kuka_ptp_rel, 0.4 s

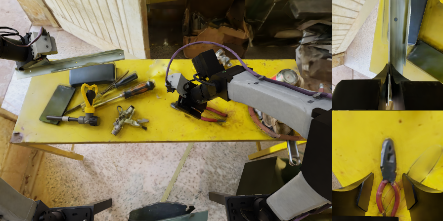R joints 23 110 71 -32 -22 -44, 346 -118 23, 13 46 -88, 95 -32 -2, 60. L joints 13 123 111 -58 31 92, 495 368 122, 40 -43 -81, -92 -19 -35, 2. Camera 96 -5 613, 38 -4 -92, -5 -100 3

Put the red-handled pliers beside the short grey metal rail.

R: PTP_REL {A1 -0.45, A2 0.07, A3 2.02, A4 -2.42, A5 0.22, A6 -0.62}
R: GRIP(59.9)
L: GRIP(0.0)
